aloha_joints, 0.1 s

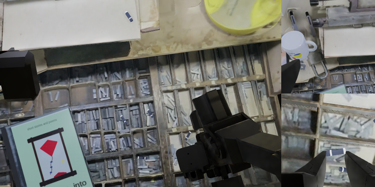R joints 18 108 39 -16 1 -84, 258 -153 -87, 9 1 -100, 97 20 9, 19. L joints -1 70 74 -45 1 -1, 350 224 277, 76 -2 -65, -1 -100 2, 86. Camera 98 12 797, 33 -2 -94, -5 -100 0
[-0.010, 1.213, 1.285, -0.779, 0.011, -0.014, 1.00, 0.306, 1.885, 0.686, -0.279, 0.015, -1.471, 0.22]

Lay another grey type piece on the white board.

[-0.010, 1.213, 1.285, -0.779, 0.011, -0.014, 1.00, 0.307, 1.881, 0.700, -0.285, 0.013, -1.471, 0.17]
